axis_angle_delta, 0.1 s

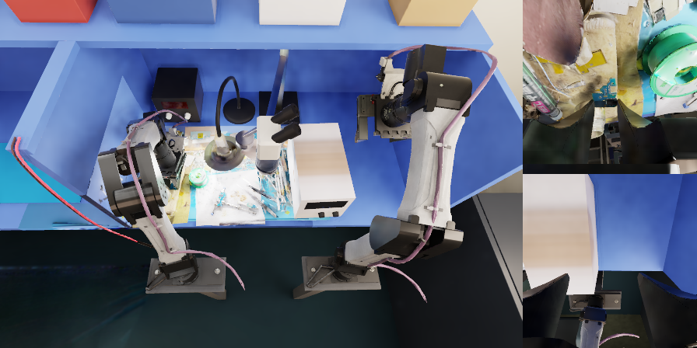R 278 -272 295, 46 1 -89, 1 -100 -1, 87. L 275 301 30, -4 -10 -99, -18 -98 10, 28. Camera -117 33 852, 46 -3 -89, -2 -100 2

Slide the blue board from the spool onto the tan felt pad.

right position: 0.0 0.0 0.0
left position: 0.2 0.1 -1.1; rotation: -0.29 -0.73 -0.61 0.9; gripper: 2.0
